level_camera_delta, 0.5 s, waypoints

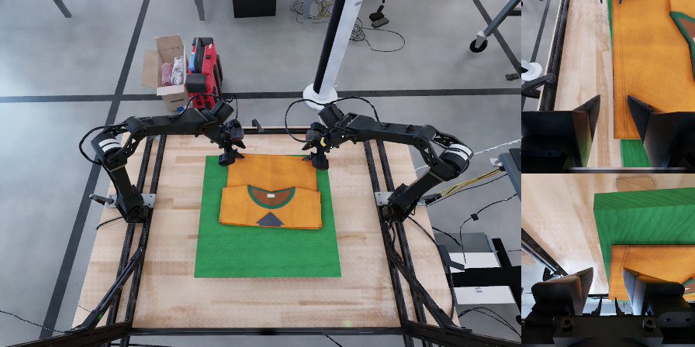R 160 835 472, -59 80 2, -5 -1 -100, 39. L -78 837 484, 59 80 -6, -6 -3 -100, 39. Camera 931, -1 91 42, 100 1 0

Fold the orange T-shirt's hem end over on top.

R500501500500500500461 L501500500500500500461
